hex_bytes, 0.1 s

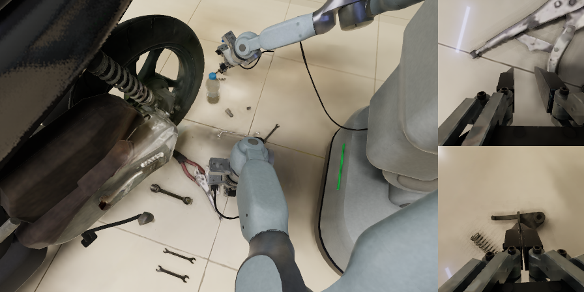R 9 940 886, -33 87 37, 75 0 67, 3. L 21 879 271, -18 98 0, 0 0 100, 23. Camera 956, 0 89 46, 100 0 0

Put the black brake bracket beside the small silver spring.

8098097F6800800800CF47139007EA8138097AFC36
